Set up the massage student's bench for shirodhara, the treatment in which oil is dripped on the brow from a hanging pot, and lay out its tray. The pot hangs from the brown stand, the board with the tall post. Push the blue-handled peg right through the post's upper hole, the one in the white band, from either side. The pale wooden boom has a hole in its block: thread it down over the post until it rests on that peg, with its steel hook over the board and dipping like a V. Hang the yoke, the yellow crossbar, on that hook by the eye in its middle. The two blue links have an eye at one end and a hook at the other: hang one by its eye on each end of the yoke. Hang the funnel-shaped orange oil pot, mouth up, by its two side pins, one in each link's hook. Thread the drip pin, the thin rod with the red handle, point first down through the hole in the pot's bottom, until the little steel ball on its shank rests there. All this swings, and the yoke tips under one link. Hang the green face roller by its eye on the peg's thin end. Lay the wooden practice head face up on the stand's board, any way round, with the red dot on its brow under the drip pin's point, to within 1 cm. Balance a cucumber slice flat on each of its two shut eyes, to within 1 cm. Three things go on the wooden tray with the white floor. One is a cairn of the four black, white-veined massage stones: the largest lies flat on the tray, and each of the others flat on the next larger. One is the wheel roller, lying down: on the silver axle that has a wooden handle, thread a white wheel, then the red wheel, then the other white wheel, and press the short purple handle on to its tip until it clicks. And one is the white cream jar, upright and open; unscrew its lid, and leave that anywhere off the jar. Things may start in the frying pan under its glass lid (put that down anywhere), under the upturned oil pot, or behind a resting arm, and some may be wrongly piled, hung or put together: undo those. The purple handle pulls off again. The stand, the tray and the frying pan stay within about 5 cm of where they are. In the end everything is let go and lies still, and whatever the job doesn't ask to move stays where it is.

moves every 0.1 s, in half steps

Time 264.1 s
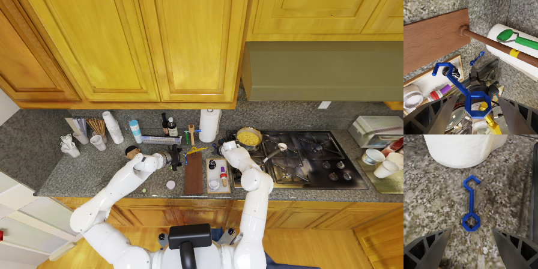C547 R535764455484580557596500527047e563671341 L480711406553561560503429570047e386688310

R495528512
R497524515
R496526513
R496518506
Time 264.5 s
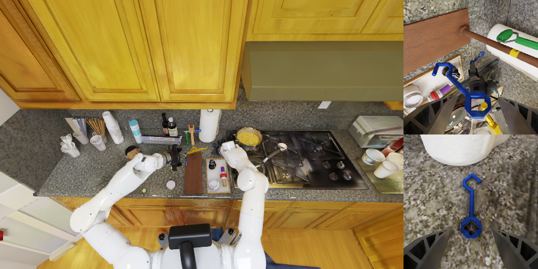C547 R535768457484581557596500527046e560676344 L480711406553561560503429570047e386688310

R496514506
R499514507
R496516506
R498516505
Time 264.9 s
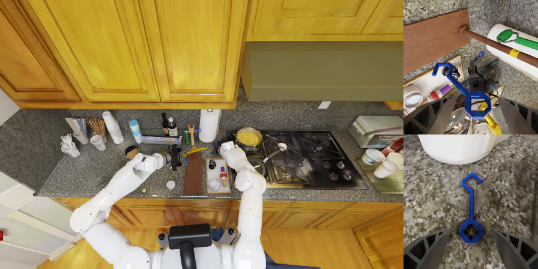C547 R534771459484581557596499527046e559679345 L480711406553561560503429570047e386688310

R496514506
R497514508
R497510504500500500460
R500506500500500500460
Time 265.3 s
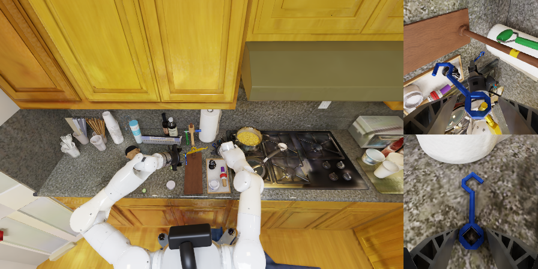C547 R534772460484580557596499527030e557682345 L480711406553561560503429570047e386688310

R499502498498500501468
R501502497498500501474
R501504497500500500474
R499504498500500500474
